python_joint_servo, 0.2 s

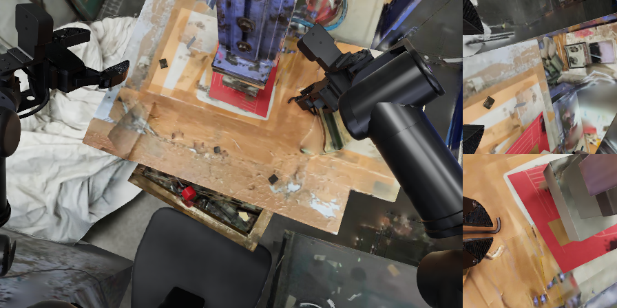R joints -74 -31 77 -81 -33 62 43, 555 -105 34, 13 31 -94, 92 -39 -1, 14. L joints 3 24 19 -137 7 77 -34, 473 327 120, 77 -24 -60, -30 -96 0, 105. Camera 227 -41 760, 18 6 -98, 36 -93 1
right.servo_j([-1.286, -0.537, 1.342, -1.418, -0.567, 1.080, 0.748])
right.gripper.move(0.014)
left.servo_j([0.044, 0.416, 0.324, -2.399, 0.119, 1.344, -0.597])
left.gripper.move(0.105)

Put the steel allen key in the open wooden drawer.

right.servo_j([-1.284, -0.532, 1.344, -1.411, -0.564, 1.075, 0.745])
right.gripper.move(0.013)
